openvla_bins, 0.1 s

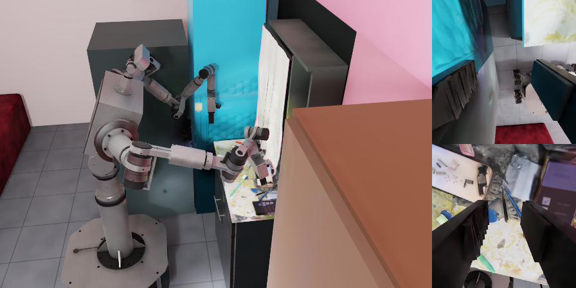R 208 160 1836, 26 70 66, 33 58 -74, 35. L -27 -145 2233, -1 83 56, 3 56 -83, 61. Camera 1265, 0 -83 -56

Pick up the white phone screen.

135 126 141 127 129 123 116 145 140 124 128 137 134 212
